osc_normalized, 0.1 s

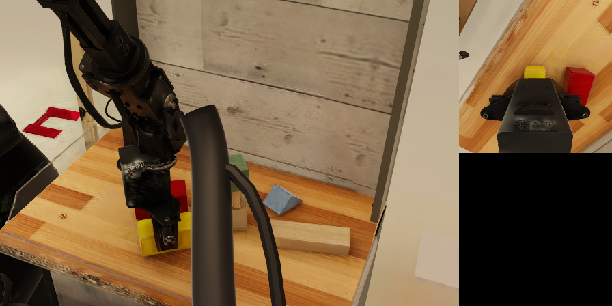R 244 4 24, 0 0 -100, 80 59 0, 29. Camera -144 -227 453, 75 30 -59, 37 -93 0

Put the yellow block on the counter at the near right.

[0.017, -0.018, 0.061, -0.002, -0.014, -0.046, 0.29]
